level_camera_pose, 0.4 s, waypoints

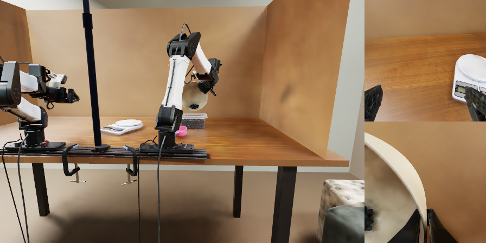R 123 64 1287, -15 28 95, 71 -64 29, 4. L -547 105 1054, 23 27 94, 97 0 -23, 96. Camera 290, 0 20 98, 100 0 0
R531516572485528595571436529004 L363526514523527594597500477096

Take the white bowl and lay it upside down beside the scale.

R529515562484505599574434515000
